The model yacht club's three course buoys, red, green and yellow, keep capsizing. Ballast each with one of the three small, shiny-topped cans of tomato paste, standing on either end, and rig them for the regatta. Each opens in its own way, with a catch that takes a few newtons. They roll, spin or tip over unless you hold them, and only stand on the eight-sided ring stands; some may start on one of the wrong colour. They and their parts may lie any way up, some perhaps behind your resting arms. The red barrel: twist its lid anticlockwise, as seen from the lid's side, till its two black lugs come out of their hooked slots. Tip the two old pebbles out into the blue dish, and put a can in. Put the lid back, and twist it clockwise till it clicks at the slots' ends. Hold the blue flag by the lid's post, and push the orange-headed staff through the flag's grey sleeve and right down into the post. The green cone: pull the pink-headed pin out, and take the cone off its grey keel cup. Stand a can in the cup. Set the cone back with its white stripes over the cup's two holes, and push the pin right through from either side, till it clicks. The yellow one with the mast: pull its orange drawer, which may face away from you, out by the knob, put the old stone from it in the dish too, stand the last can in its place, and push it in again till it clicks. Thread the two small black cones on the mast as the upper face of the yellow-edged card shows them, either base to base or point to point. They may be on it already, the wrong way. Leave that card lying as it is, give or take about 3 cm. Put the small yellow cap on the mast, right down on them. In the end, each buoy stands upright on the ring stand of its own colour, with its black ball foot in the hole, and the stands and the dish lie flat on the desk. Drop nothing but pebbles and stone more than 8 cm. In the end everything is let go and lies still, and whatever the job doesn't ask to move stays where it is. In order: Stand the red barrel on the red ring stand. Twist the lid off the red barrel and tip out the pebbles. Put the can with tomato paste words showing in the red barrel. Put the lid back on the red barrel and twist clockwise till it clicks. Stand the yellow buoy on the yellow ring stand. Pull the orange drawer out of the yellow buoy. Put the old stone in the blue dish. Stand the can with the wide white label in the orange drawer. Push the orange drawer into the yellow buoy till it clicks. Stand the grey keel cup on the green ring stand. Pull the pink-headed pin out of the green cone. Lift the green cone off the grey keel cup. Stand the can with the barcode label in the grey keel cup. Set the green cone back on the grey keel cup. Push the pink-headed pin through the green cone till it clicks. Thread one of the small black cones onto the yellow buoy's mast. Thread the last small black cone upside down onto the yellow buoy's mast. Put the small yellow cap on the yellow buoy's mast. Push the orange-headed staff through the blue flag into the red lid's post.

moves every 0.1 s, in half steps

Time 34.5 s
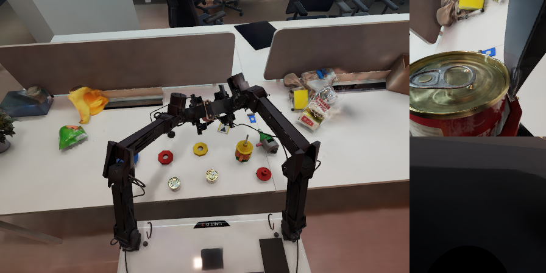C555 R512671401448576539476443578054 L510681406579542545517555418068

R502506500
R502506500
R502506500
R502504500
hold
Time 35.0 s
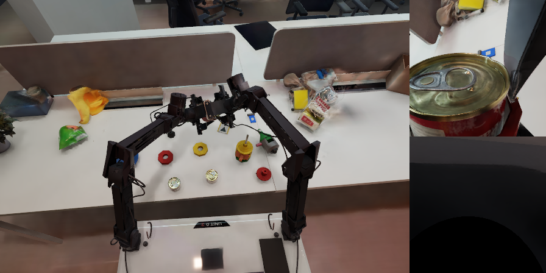C555 R512672401448576539476443578054 L510681406579542545517555418068

hold
hold
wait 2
R500500500500500500515
R500500500500500500515
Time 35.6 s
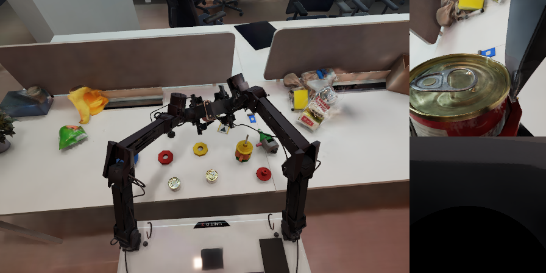C555 R512672401448576539476443578060 L510681406579543545517555418068

R500500500500500500513
hold
L502494502
L502496502
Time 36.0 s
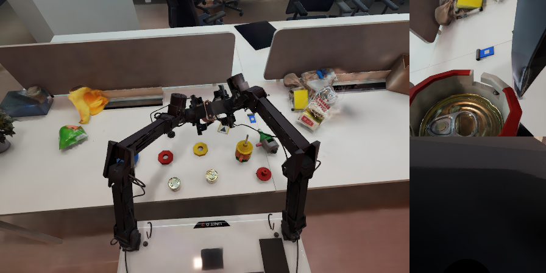C555 R512672401448576540476443578067 L510681406578543545517554418068

L500496502
L502496502
L500496502
R517484487 L500496502
R532466476
R556474452496498494500
R569492435495496488500
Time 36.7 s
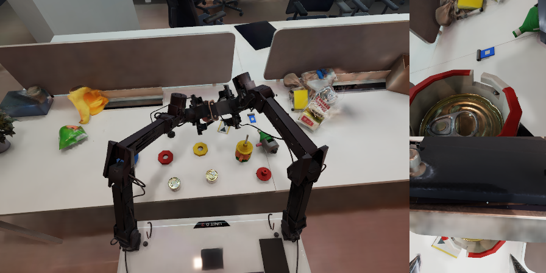C555 R518668396450578538475445579067 L510681406579543545517555418068

R585526416490496479500
R595546409488498473500
R602550406488498471478
R602550406488498471478
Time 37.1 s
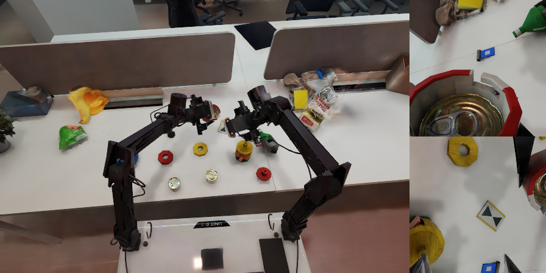C555 R536675378463587531467456583053 L510681406579543545517555418068

R599558410486496471487
R599566412484494469500
R594584423479490466500
R588598433475488464500
